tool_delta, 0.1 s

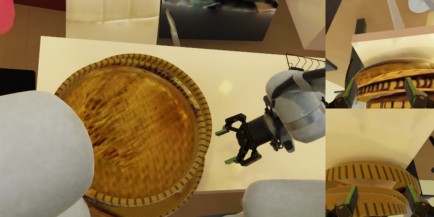R 404 837 441, -55 83 -11, 25 4 -97, 88. L -138 839 341, 55 83 7, -7 -4 100, 87. Camera 942, 21 81 54, 97 -25 0

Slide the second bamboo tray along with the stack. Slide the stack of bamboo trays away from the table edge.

R514506544501488523500 L515494543499488477500
